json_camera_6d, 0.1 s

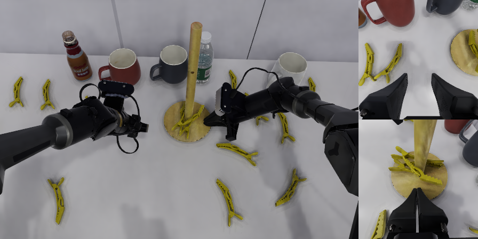R 82 6 790, -73 29 62, 9 -86 50, 0. L -140 12 747, 6 6 100, 98 17 -7, 46. Camera 695, 2 -53 -85
{"right": {"position": [0.082, 0.006, 0.790], "rotation": [-0.679, -0.423, -0.600, 0.092, -0.860, 0.502], "gripper": 0.000}, "left": {"position": [-0.140, 0.012, 0.747], "rotation": [0.177, -0.983, 0.051, 0.982, 0.173, -0.074], "gripper": 0.046}}

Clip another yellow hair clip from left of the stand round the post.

{"right": {"position": [0.087, 0.018, 0.801], "rotation": [-0.697, -0.427, -0.575, 0.091, -0.849, 0.520], "gripper": 0.000}, "left": {"position": [-0.212, -0.006, 0.757], "rotation": [0.087, -0.996, 0.031, 0.996, 0.086, -0.019], "gripper": 0.052}}
